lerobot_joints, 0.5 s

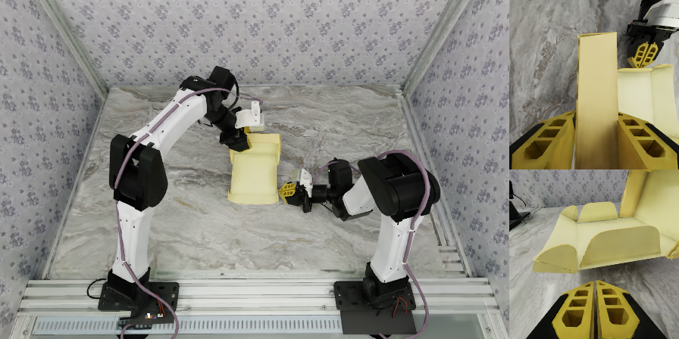R joints 14 114 28 51 -60 -30, 288 -82 27, 18 94 -30, 98 -19 -2, 0. L joints -26 127 117 -65 31 63, 408 21 135, -2 -56 -83, -100 3 0, 36. Camera -112 -3 855, 50 1 -86, 0 -100 -1
{"right_j1.pos": 14.4, "right_j2.pos": 114.0, "right_j3.pos": 28.0, "right_j4.pos": 50.9, "right_j5.pos": -59.8, "right_j6.pos": -30.3, "right_grip.pos": 0, "left_j1.pos": -26.2, "left_j2.pos": 127.4, "left_j3.pos": 117.4, "left_j4.pos": -64.9, "left_j5.pos": 31.3, "left_j6.pos": 63.2, "left_grip.pos": 39}

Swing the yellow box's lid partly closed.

{"right_j1.pos": 18.7, "right_j2.pos": 112.8, "right_j3.pos": 29.2, "right_j4.pos": 54.1, "right_j5.pos": -55.4, "right_j6.pos": -24.5, "right_grip.pos": 0, "left_j1.pos": -26.2, "left_j2.pos": 127.4, "left_j3.pos": 117.4, "left_j4.pos": -64.9, "left_j5.pos": 31.3, "left_j6.pos": 63.2, "left_grip.pos": 35}
